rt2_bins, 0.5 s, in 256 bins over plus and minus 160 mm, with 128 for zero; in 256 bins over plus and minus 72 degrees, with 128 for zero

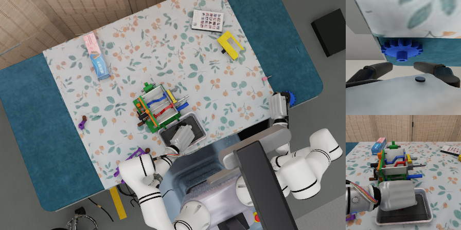R 224 -479 40, 1 -77 -64, 100 2 0, 32, tips -11 70 130, -10 125 137, -17 87 82, -34 86 77, -53 91 74. L 296 19 25, 34 8 -94, 23 -97 0, 46, tips -5 61 135, -4 129 143, 7 85 85, 25 87 81, 44 93 78. Camera 255 77 1385, 10 -5 -99, -44 -90 0

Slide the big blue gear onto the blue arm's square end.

0 128 116 119 128 128 128 158 128 128 128 128 128 128 128 128 128 128 128 128 128 128 128 128 128 128 128 128 128 119 128 128 128 128 128 128 128 128 128 128 128 128 128 128 128
